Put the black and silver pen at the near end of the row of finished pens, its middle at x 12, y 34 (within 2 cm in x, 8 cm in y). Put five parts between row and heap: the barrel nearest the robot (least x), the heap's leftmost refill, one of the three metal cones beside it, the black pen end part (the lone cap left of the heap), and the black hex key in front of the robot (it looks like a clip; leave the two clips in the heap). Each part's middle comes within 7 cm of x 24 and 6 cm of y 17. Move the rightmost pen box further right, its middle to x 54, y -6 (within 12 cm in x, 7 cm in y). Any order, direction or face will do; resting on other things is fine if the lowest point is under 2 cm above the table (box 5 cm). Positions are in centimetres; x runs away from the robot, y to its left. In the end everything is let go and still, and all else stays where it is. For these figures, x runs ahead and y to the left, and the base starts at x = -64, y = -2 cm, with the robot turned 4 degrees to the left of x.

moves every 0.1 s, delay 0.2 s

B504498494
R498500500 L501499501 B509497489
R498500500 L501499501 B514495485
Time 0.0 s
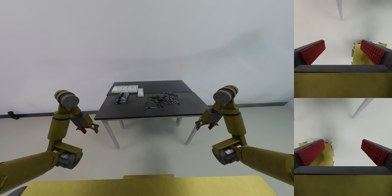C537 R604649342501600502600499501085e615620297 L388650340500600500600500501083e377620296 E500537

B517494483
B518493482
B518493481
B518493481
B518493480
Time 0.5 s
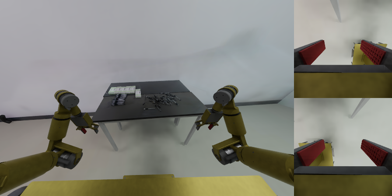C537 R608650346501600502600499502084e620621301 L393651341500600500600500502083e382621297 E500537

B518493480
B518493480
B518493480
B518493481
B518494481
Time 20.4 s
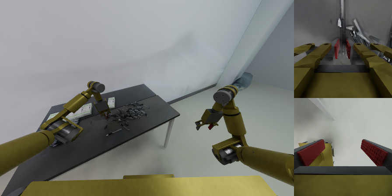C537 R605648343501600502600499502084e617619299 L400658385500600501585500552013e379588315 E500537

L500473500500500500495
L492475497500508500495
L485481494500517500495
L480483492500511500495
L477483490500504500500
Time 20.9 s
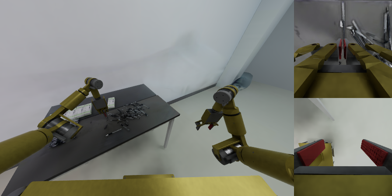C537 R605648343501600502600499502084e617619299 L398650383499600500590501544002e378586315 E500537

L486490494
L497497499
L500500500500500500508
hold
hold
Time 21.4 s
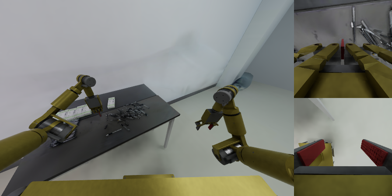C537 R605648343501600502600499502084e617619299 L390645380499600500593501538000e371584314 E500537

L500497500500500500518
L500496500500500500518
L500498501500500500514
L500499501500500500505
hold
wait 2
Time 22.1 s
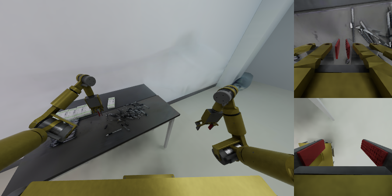C537 R605648343501600502600499502084e617619299 L390644380499600500593501538015e372584314 E500537

L509509506500495499500e509503502
L525526515500488499500e526507505
L529529515500488500500e530506506
L515514505500495500500e515503503
L503503500
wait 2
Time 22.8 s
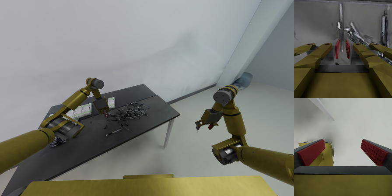C537 R605648343501600502600499502084e617619299 L400652386500600500587500550015e381586316 E500537

hold
L499505501e501501500
L497516501e500506498
L496518500e499507497
L498509499e499503499
hold
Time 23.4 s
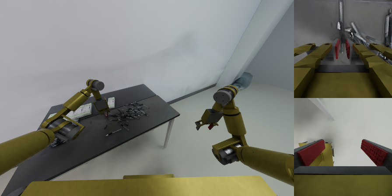C537 R605648343501600502600499502084e617619299 L399656386500600501587500550015e381587315 E500537

hold
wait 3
L501501501499500501500
hold
L500500500
L500500500
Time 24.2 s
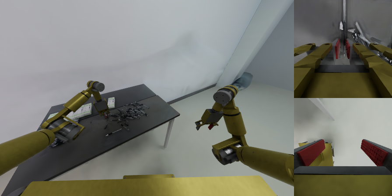C537 R605648343501600502600499502084e617619299 L398658386500600499586501550015e381588315 E500537

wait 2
L501500501
L502501501
hold
L500500500
hold
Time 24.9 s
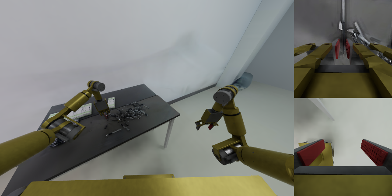C537 R605648343501600502600499503084e617619299 L398658386499600499586501550015e381587316 E500537

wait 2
L500500500500500500495
L500500500500500500495
L500500500500500500495
L500500500500500500495
L500500500500500500495
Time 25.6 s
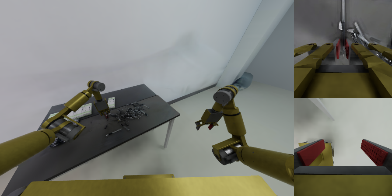C537 R605648343501600502600499502084e617619299 L398658386500600499586501550011e381587316 E500537

L500500500500500500495
hold
hold
hold
L500500500500500500508
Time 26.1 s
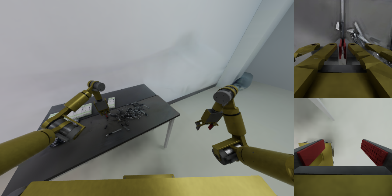C537 R605648343501600502600499502084e617619299 L398658386500600499586501550004e381587316 E500537

hold
hold
hold
L500487500
L500474500
L493475497501508500500
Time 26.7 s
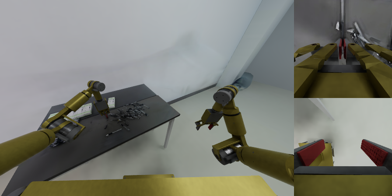C537 R605648343501600502600499502084e617619299 L398657386499600499586501550004e380587316 E500537

L485481494501516499500
L479483491501509500500
L477483489
L487491494
L497498499
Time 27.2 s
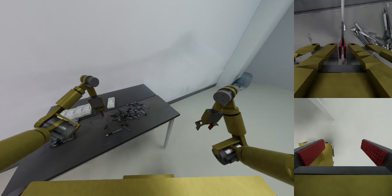C537 R605648343501600502600499502084e617619299 L392646383499600501593501537004e375585315 E500537

hold
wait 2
L485506493499500499500e491508494
L450517476e470527478
L423523462e456539464
L435517466e465530468
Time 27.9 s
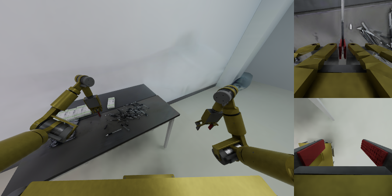C537 R605648343501600502600499502084e617619299 L381647377500600500593500536004e369588311 E500537

L472507485e485512485
L495501497
hold
hold
hold
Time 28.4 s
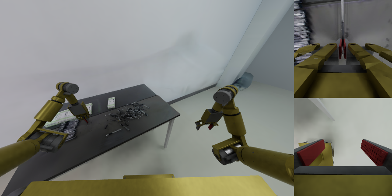C537 R605648343501600502600499502084e617619299 L364652368500600499592500538004e358598301 E500537

hold
L500506500
L501512501501500501500
L500513500
L500513499
L500509500
L500505500
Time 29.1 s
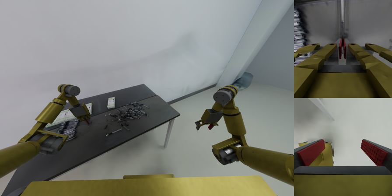C537 R605648343501600502600499502084e617619299 L364656368500600500593500538004e358600300 E500537

L500502500500500500514
L500500500500500500509
L500500500500500500506
hold
hold
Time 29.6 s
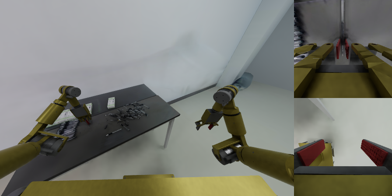C537 R605648343501600502600499502084e617619299 L364657368500600501593500538012e358600300 E500537

hold
L500487499
L500474499
L506475507500492500512
L513481513500484500512
L517482516501482500510
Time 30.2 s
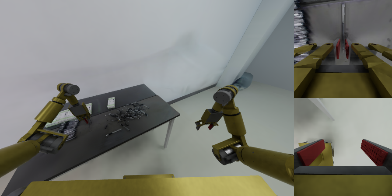C537 R605648343501600502600499502084e617619299 L365650369499600500590501543014e360597303 E500537

L519482518501482500500
L512490510500491499500
L503497503
L500500500
hold
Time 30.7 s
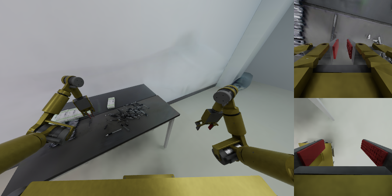C537 R605648343501600502600499502084e617619299 L372644375500600501578500562022e367591309 E500537

hold
L502500503e503498502
L508503510500497499500e509495506
L516507519500494499500e516491510
L522509524500494499500e523486513
L526510525500494499500e527483514
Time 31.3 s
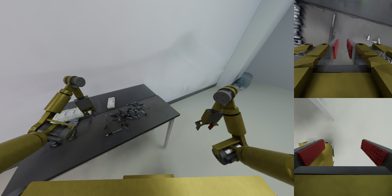C537 R605648343501600502600499503084e617619299 L375646379501600500575499566022e371589311 E500537

L527511524499493499500e529481514
L526509520499494500500e529479512
L523507516500496501500e525482509
L518505511500498501500e520486506
L511503505e512491504
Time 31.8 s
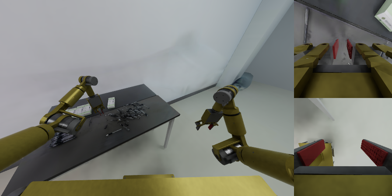C537 R605648343501600502600499502084e617619299 L388652392501600500567499574022e383580318 E500537

L504500502e504497501
L501500500
hold
hold
hold
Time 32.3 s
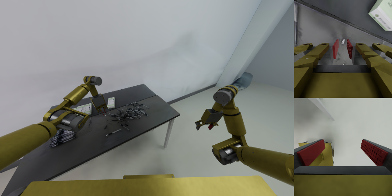C537 R605648343501600502600499502084e617619299 L390652393500600500567500574022e388577319 E500537

hold
L500505500500505501500
L500510501500511501500
L500512500500507501500
L499512500
L500509500
L500504499
L500502499500500500485
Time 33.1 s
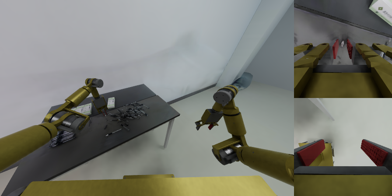C537 R605648343501600502600499502084e617619299 L390657394499600500574500568022e388579319 E500537

L500501500500500500485
L500500500500500500489
hold
hold
hold
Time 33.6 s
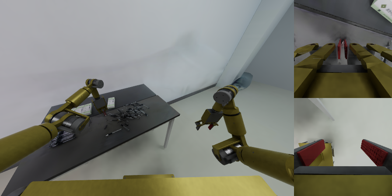C537 R605648343501600502600499502084e617619299 L390658393499600500574500568008e388579319 E500537

L500487500
L500474500
L493475497500491500500
L486480493500483500500
L482483489501482500500
L479484487501482500500
L487492493500490499500
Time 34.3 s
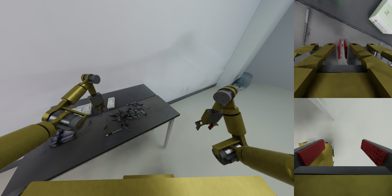C537 R605648343501600502600499502084e617619299 L386647391499600500562501579008e386578319 E500537

L497499500
hold
hold
hold
hold
